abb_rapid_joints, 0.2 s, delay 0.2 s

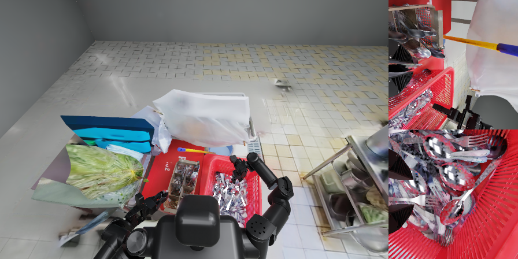R joints -61 -47 66 -73 -133 85 -61, 409 -300 149, -8 -3 -100, 29 -96 1, 35. L joints 80 41 41 -152 54 8 -21, 260 202 321, 67 -66 -33, -60 -75 28, 11. Camera -42 -4 1337, 63 3 -77, 1 -100 -2
T_ROB_R: MoveAbsJ [-61.4,-47.2,65.8,-73.1,-132.9,84.7,-61.5], vmax, fine, tool0;
T_ROB_R: g_MoveTo 35.2;
T_ROB_L: MoveAbsJ [80.1,40.6,40.7,-151.9,53.7,8.3,-21.2], vmax, fine, tool0;
T_ROB_L: g_MoveTo 11.5;

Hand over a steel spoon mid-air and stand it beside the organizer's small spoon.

T_ROB_R: MoveAbsJ [-60.0,-43.4,65.8,-67.0,-107.3,84.6,-37.2], vmax, fine, tool0;
T_ROB_R: g_MoveTo 35.9;
T_ROB_L: MoveAbsJ [80.8,41.7,40.2,-151.3,53.6,6.9,-20.4], vmax, fine, tool0;
T_ROB_L: g_MoveTo 0.0;
